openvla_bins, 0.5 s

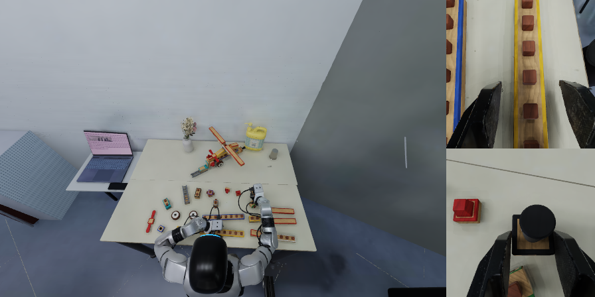R 195 287 1063, -16 -8 98, 98 -14 15, 31. L -9 467 948, 72 48 50, -6 76 -64, 50. Camera 1066, -1 -65 -76

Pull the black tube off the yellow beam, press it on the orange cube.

128 134 136 128 129 128 0 128 128 128 128 128 128 158
